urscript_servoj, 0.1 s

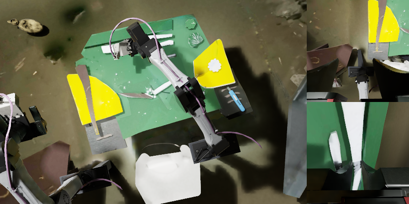R joints 23 148 131 -41 -7 -71, 572 -86 33, 43 31 -85, 89 3 46, 20. L joints 12 85 111 -88 6 10, 272 358 317, 48 0 -88, 1 -100 0, 86. Camera 163 -63 1210, 9 -2 -100, -25 -97 -1
servoj([0.3968, 2.5877, 2.2869, -0.7227, -0.1182, -1.2469]) # right
rq_move(195) # right
servoj([0.2077, 1.4823, 1.9411, -1.5344, 0.0988, 0.1767]) # left
rq_move(4) # left

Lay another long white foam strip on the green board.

servoj([0.3970, 2.5907, 2.2965, -0.7231, -0.1206, -1.2464]) # right
rq_move(208) # right
rq_move(0) # left
